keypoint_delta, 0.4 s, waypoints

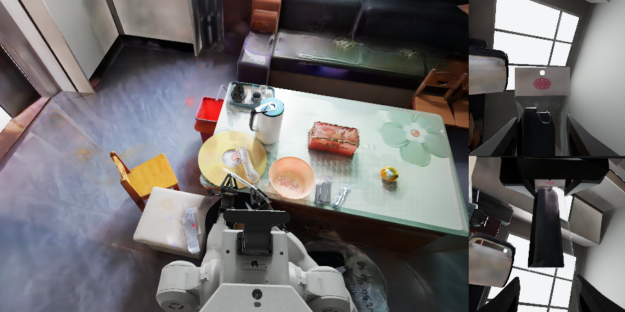R 92 1212 590, -49 -24 84, -33 -84 -44, 48. L -18 1213 660, 12 -50 86, -32 -84 -44, 42. Camera 1382, 0 84 54, 100 0 0

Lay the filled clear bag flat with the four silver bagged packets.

R490499505502512506493489494 L500499499503508506497496498
